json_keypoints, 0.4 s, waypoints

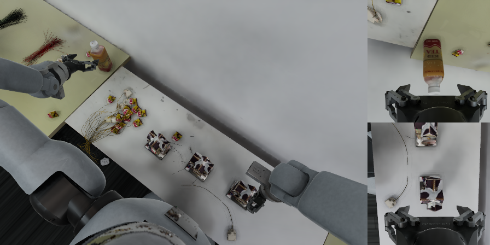R 300 -157 164, 0 -1 -100, 100 -1 0, 101. L 356 716 180, 74 32 -59, -38 92 2, 101. Camera 103 9 1001, 29 22 -93, 60 -80 0
{"right": {"points": [299.2, -156.0, 283.8, 239.1, -156.0, 163.6, 360.3, -157.3, 164.1]}, "left": {"points": [266.7, 677.4, 250.3, 332.3, 772.2, 181.2, 378.9, 660.6, 178.2]}}

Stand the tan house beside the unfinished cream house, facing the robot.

{"right": {"points": [299.5, -155.9, 297.8, 239.7, -155.6, 177.3, 361.1, -157.0, 178.2]}, "left": {"points": [266.8, 677.6, 250.5, 332.2, 772.7, 181.4, 379.1, 660.4, 178.3]}}
